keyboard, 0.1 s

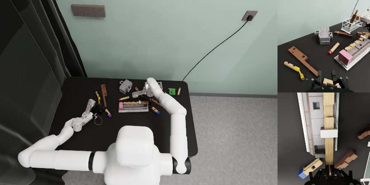R 126 1250 689, 3 100 0, -5 0 100, 4. L -264 1168 599, 48 42 77, 85 0 -53, 26. Camera 1309, 2 85 53, 100 -3 0

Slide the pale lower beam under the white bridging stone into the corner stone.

R> a2
